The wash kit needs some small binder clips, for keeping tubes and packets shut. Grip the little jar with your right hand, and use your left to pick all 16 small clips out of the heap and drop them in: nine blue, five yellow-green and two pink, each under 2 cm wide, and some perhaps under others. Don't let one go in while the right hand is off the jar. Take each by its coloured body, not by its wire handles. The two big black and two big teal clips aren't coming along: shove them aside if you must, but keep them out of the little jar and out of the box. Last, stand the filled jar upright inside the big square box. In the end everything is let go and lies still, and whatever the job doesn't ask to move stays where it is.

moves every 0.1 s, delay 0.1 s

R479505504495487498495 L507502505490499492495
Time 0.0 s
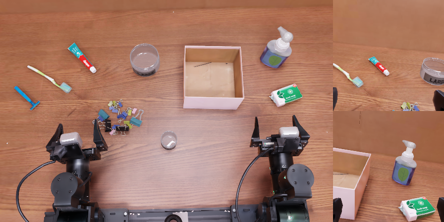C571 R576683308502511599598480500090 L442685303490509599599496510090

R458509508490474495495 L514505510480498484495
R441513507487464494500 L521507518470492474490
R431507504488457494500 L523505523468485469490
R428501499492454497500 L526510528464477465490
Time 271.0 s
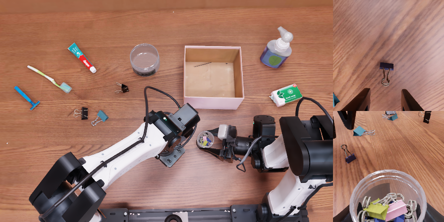C571 R529720301407531521523500597050 L497715288501600498573498431030

hold
hold
hold
hold
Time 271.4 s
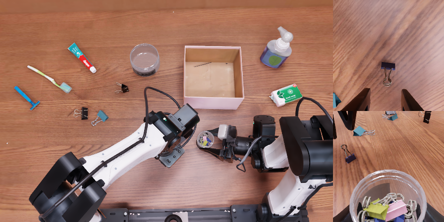C571 R529720301407531521523500597050 L497716288500600499572499431030

L504509498500502500500
L507518496500504500500
L502523497499503501500
L496521500
L496517502
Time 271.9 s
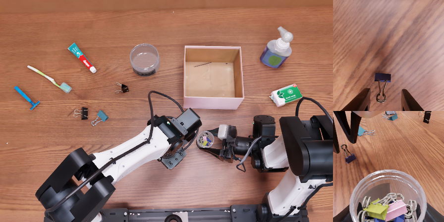C571 R529720301407531521523500597050 L499723287501600499569499428030

L497514502
L497512501
L497511501
L497509501
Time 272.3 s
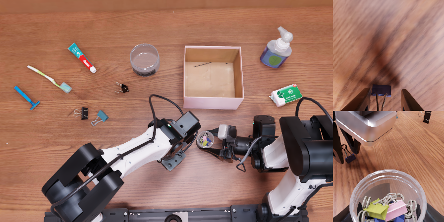C571 R529720301407531521523500597050 L499727287500600499569499427030

L498507502
L498504502
L498501502
L498500502
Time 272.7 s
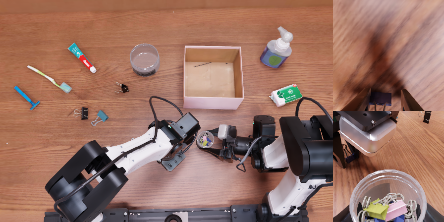C571 R529720301407531521523500597050 L498729287500600499569499427030

L498500502
L498500502
L498500502
hold
hold
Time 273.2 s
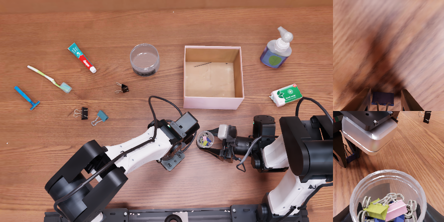C571 R529720301407531521523500597050 L498729288500600499569499428030

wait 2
L500499500500500500495
L500500500500500500495
L501499500500500500490
L500500500500500500490
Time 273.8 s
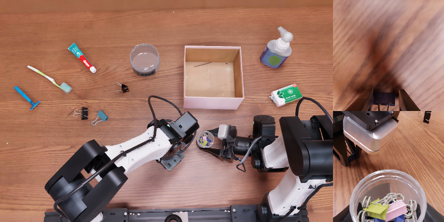C571 R529720301407531521523500597050 L498729288500600498569499428020

L500500500500500500490
L500500500500500500492
L500500500500500500495
L500499500500500500495
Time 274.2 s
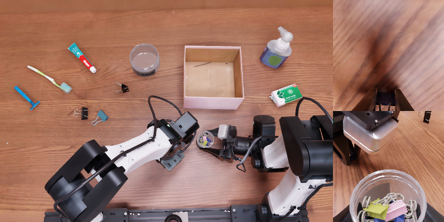C571 R529720301407531521523500597050 L498729288500600498569499428018

L505493504500500500505
L510486508
L512476510
L512469510
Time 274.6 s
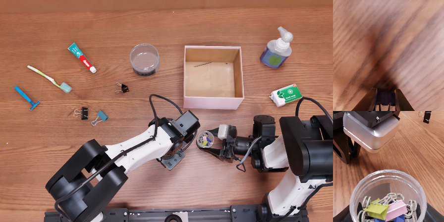C571 R529720301407531521523500597050 L499726289499600497569499428018

L510468506
L510465505503500497500
L510469504504500496500
L509473503504500495500
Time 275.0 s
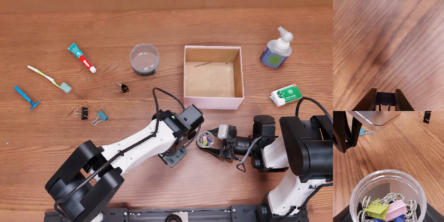C571 R529720301407531522523500597050 L499720289497600495569499428018

L508480502504500495500
L508484503503500496500
L508486503503500496500
L508487503503500496500
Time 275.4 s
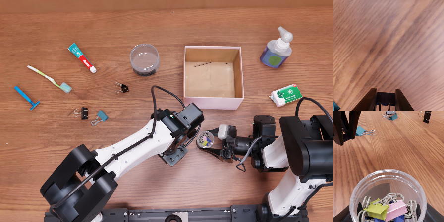C571 R529720301407531522523500597050 L499718289498600496569499428018

L508487503503500496500
L508487503503500496500
L508489502503500497500
L506493501
